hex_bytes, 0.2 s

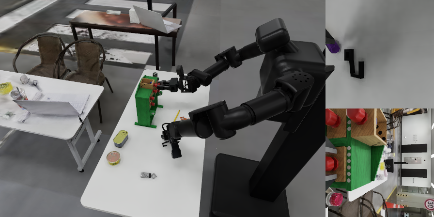R -19 824 1082, -96 19 22, 22 0 98, 30. L 30 997 810, -15 82 55, -97 0 -25, 32. Camera 1042, 0 69 73, 100 0 0

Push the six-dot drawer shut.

80780281C800800800B70800800800800800800B28
